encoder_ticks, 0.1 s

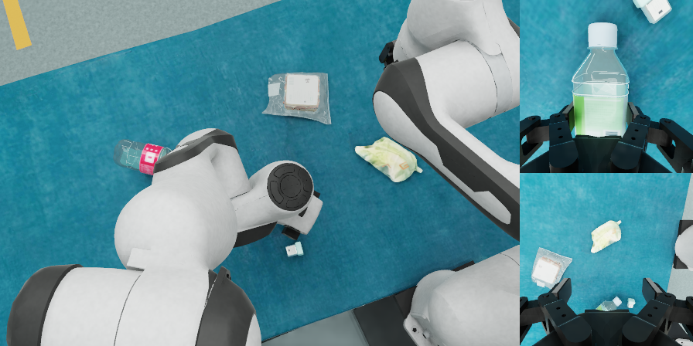R joints 0 -40 0 -154 1 112 45, 321 -246 301, -4 1 -100, -100 0 4, 85. L joints -8 10 -25 -154 61 162 5, 331 8 50, 23 8 -97, -63 77 -8, 55. Camera 60 100 1191, 27 -10 -96, -39 -92 -1
2048,1590,2051,295,2057,3318,2562,85,1957,2156,1764,300,2742,3895,2103,55

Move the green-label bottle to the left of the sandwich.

2048,1590,2051,295,2057,3318,2562,85,1962,2141,1756,290,2706,3895,2135,15
